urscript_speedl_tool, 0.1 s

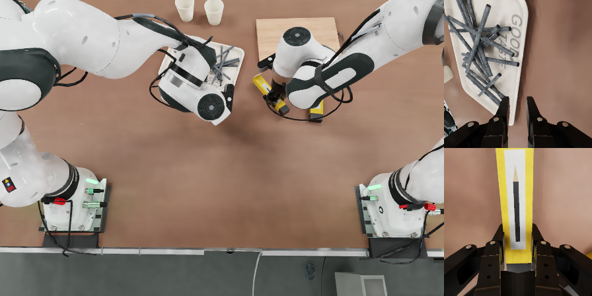R 192 986 551, 1 100 1, 84 -1 54, 30. L -88 932 570, -16 77 61, -13 60 -79, 22. Camera 1028, -1 94 35, 100 1 0

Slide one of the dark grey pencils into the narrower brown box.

speedl(in_tool([0.015, 0.014, -0.072, 0.34, 0.17, -0.35]), a=5) # right
rq_move(254) # right
speedl(in_tool([0.001, -0.024, 0.018, -0.07, 0.01, 0.13]), a=5) # left
rq_move(192) # left
